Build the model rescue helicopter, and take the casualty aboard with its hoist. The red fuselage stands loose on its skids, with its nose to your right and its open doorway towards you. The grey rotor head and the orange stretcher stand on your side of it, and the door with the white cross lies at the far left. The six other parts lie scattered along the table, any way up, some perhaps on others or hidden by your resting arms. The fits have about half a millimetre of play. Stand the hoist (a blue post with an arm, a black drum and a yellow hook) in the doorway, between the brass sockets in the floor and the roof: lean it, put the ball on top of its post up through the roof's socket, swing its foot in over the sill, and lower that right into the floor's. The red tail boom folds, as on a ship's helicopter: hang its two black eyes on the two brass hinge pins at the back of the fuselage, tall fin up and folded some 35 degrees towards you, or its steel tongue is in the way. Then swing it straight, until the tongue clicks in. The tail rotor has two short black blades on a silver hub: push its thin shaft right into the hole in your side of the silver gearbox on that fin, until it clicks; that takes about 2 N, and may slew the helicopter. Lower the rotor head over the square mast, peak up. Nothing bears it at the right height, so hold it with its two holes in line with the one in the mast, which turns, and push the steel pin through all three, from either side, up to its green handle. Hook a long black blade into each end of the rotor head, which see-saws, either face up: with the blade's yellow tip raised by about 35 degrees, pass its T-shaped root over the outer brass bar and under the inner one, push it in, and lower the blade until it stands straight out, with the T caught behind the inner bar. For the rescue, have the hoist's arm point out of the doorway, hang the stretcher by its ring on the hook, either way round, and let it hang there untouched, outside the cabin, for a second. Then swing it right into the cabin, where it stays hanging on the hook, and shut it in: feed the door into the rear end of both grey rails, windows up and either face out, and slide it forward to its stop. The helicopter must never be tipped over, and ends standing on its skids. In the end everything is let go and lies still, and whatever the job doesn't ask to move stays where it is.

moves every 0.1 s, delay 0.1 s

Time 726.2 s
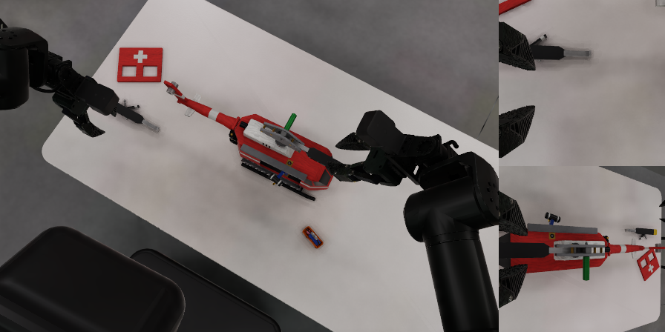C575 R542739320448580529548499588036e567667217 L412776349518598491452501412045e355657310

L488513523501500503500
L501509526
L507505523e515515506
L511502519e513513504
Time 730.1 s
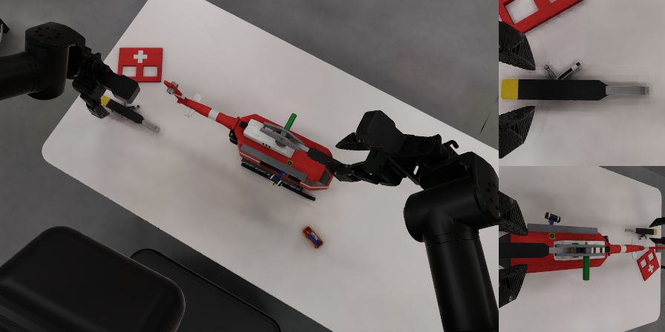C575 R542739320448580529548499588036e567667217 L411794369503600499453500412045e374672315

hold
hold
hold
hold
L500500500500500500460
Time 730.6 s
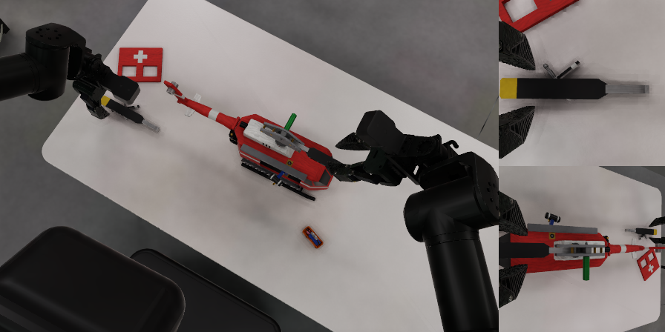C575 R542739320448580529548499588036e567667217 L411795369503600499453500412045e374672315

L500500500500500500460
L500500500500500500465
L500500500500500500478
L500500500500500500478
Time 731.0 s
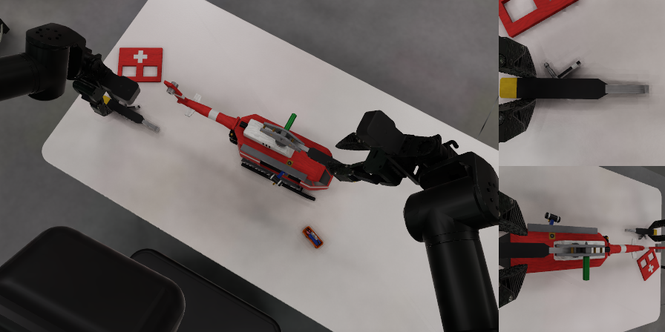C575 R542739320448580529548499588036e567667217 L411795369503600499453500412023e374672315

L500500500500500500478
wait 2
L500498500
L500497500
L500491501
L500485501
L500478502
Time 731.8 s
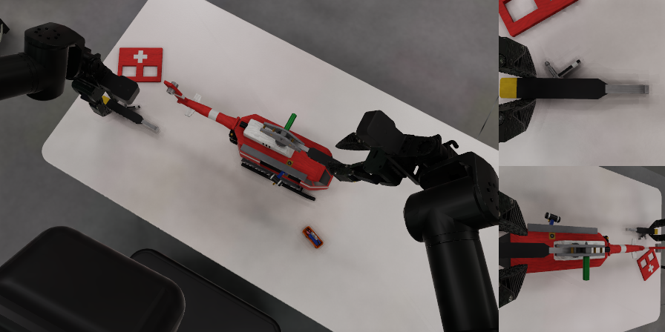C575 R542739320448580529548499588036e567667217 L411792368503600498453500412023e372670315

L501474502
L502478503
L502484503
L501492502
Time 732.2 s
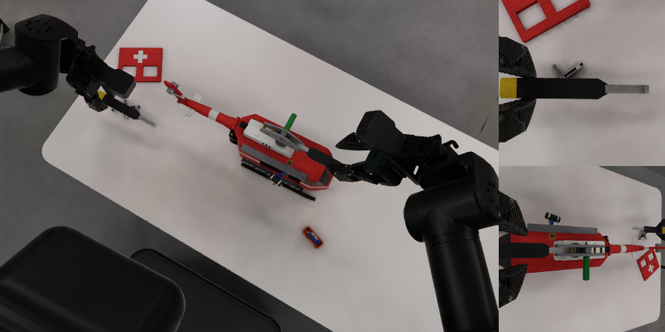C575 R542739320448580529548499588036e567667217 L411785368503600498453500412023e368666315

L501496503
L501498502
L501498502
L501498502
L501498502
L501499502
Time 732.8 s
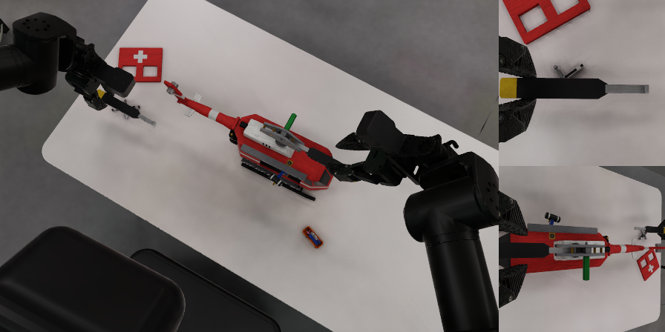C575 R542739320448580529548499588036e567667217 L411784368503600499453500412023e367665315

hold
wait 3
R496499493 L506498496500501498490
R492498487 L512496492500501497490
R487498477 L520494486500501495490
